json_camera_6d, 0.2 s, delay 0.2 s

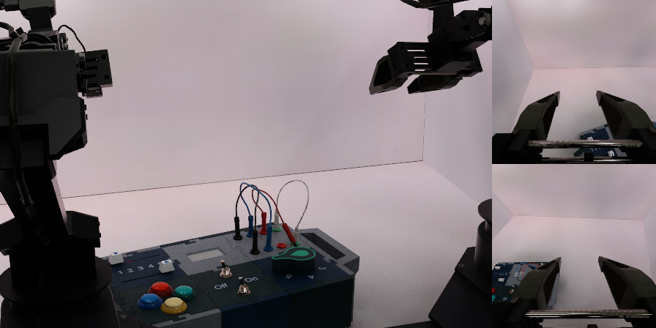R 232 -117 1164, -46 32 83, 86 -6 50, 69. L -256 -96 1047, -15 14 98, 98 -14 17, 69. Camera 572, 0 -95 -33
{"right": {"position": [0.232, -0.117, 1.164], "rotation": [-0.213, -0.944, 0.252, 0.864, -0.061, 0.500], "gripper": 0.069}, "left": {"position": [-0.256, -0.096, 1.047], "rotation": [-0.162, -0.981, 0.112, 0.976, -0.142, 0.167], "gripper": 0.069}}

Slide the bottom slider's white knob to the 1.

{"right": {"position": [0.232, -0.117, 1.164], "rotation": [-0.213, -0.944, 0.252, 0.864, -0.061, 0.500], "gripper": 0.069}, "left": {"position": [-0.225, -0.059, 1.041], "rotation": [-0.242, -0.918, 0.314, 0.959, -0.178, 0.221], "gripper": 0.069}}
